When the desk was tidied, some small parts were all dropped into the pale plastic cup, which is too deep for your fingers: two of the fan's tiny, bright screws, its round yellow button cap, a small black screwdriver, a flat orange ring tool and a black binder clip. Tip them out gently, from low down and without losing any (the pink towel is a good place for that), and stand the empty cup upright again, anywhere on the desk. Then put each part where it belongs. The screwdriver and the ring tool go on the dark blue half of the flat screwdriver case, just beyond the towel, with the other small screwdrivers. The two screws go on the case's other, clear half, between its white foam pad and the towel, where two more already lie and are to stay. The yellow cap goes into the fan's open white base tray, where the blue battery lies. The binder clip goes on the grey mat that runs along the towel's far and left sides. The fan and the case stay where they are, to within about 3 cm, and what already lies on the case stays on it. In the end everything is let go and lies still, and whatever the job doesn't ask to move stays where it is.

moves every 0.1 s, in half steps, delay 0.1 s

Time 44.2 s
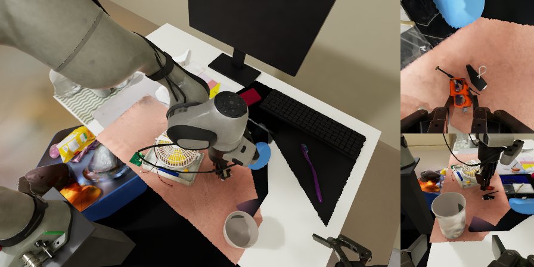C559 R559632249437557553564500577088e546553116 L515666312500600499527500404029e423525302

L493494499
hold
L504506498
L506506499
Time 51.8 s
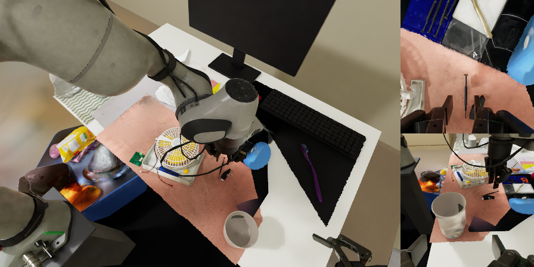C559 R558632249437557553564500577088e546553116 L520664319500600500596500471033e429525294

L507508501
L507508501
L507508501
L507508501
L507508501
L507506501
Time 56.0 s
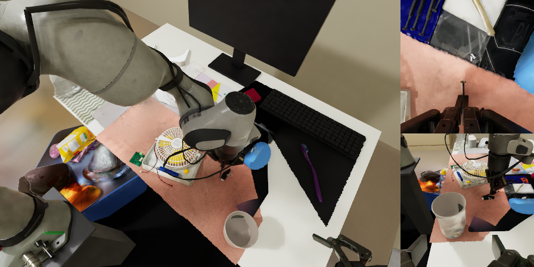C559 R558632249437557553564500577088e546553116 L521674319500600500595500470004e434531297

L497462499
L497442499
L495424498
L491428495
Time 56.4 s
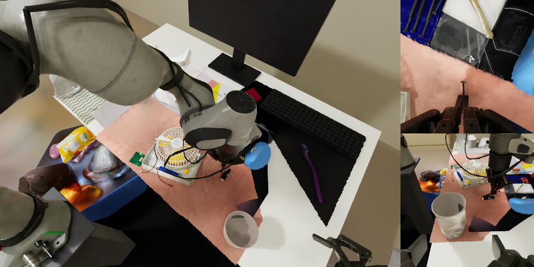C559 R558632249437557553564500577088e546553116 L522673320500600500595500470004e434531297

L488438493
L485452487
L484464485
L483470484
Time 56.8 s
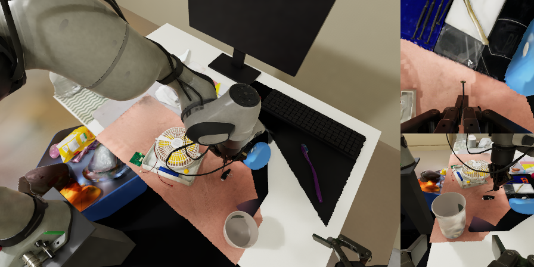C559 R558632249437557553564500577088e546553116 L523668321500600502595500470004e433529296

L483470484
L484472485
L486476489
L488484493
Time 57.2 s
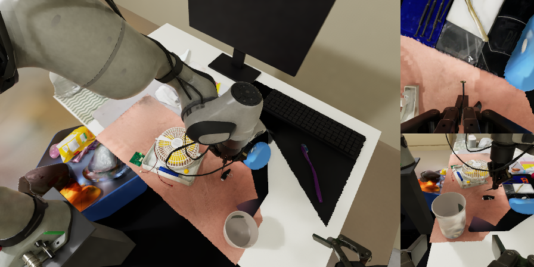C559 R558632249437557553564500577088e546553116 L522666320499600501595501470004e432528295

L491494495
L495502498
L502506499
L504508500
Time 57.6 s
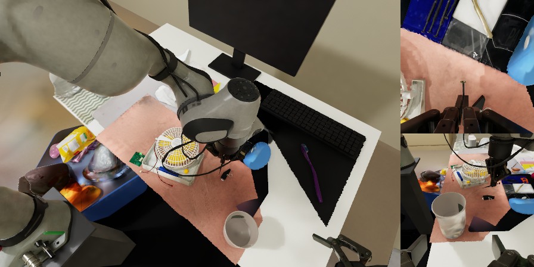C559 R558632249437557553564500577088e546553116 L520663319499600500596501471004e430526294

L507506501
L510506502
L510504502
L510504502
L510504502
L510504502
L506506526501506497495
L505506551501514497495
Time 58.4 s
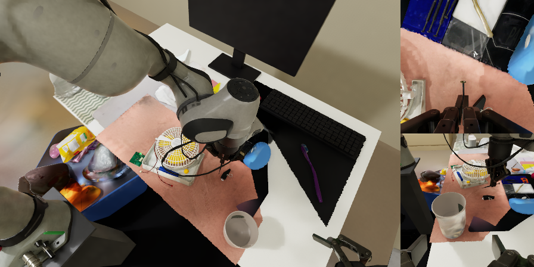C559 R558632249437557553564500577088e546553116 L520664319499600500595501470004e430526295

L499508594499524498495
L494508630500532500495
L492510657500538500495
L490512667501542502495
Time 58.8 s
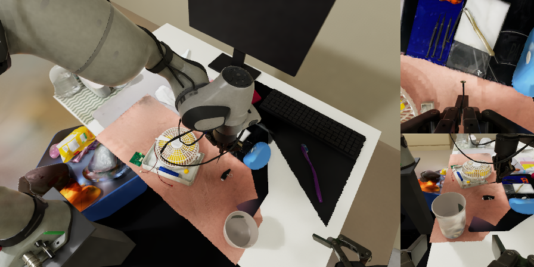C559 R558632249437557553564500577088e546553116 L520663328501600500592499460004e429527298

L491512662500542504495
L493512652500542504495
L499520618503534505495
L503530589503526505495
